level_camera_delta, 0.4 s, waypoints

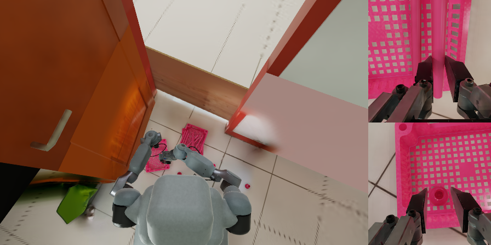R -169 1408 221, -50 87 -6, -12 0 99, 29. L -215 1425 357, -2 99 10, -13 -10 99, 15. Camera 1491, 0 93 36, 100 0 0

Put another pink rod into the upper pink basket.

R499488500500500500501 L500500500500500500487
